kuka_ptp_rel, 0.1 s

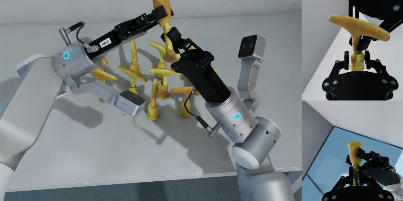R joints 30 5 -11 -76 106 41 27, 561 -39 390, 42 62 67, 48 47 -74, 9. L joints -63 14 46 -46 81 -34 59, 587 -20 413, 12 -83 54, 68 -32 -66, 29. Camera 149 1 870, 52 -1 -85, -1 -100 1

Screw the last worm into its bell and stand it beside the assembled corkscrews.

R: PTP_REL {A1 0.09, A2 -0.06, A3 -0.05, A4 0.53, A5 1.10, A6 0.70, A7 0.06}
R: GRIP(0.0)
L: GRIP(0.0)
